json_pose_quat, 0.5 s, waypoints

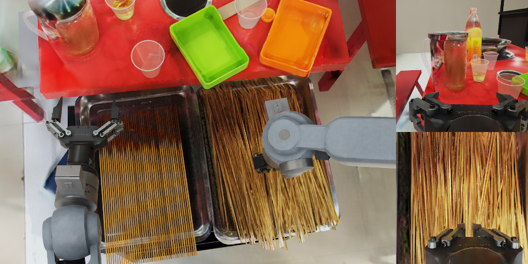R 353 -152 77, 3 -1 -100, -2 -100 1, 13. L 540 202 222, 94 -16 -28, -18 -98 -2, 103. Camera 117 54 1287, 28 -5 -96, -18 -98 0
{"right": {"position": [0.353, -0.152, 0.077], "rotation": [0.005, 1.000, -0.011, 0.017], "gripper": 0.013}, "left": {"position": [0.540, 0.202, 0.222], "rotation": [0.046, 0.798, -0.076, 0.596], "gripper": 0.103}}

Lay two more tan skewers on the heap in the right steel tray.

{"right": {"position": [0.366, -0.080, 0.107], "rotation": [0.001, 1.000, -0.011, 0.012], "gripper": 0.015}}
